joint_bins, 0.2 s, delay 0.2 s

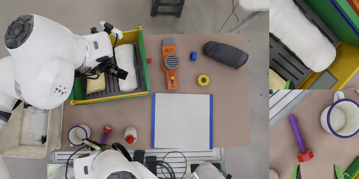R joints 3 -4 56 -117 19 132 -91, 267 146 209, -3 37 -93, 62 74 27, 45. L joints -17 9 -7 -94 -22 110 11, 554 63 261, -4 -39 -92, -47 -80 36, 82. Camera 451 -5 845, 6 1 -100, -2 -100 -1

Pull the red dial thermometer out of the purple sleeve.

133 135 133 119 100 140 140 133 132 126 128 127 121 122 151 242
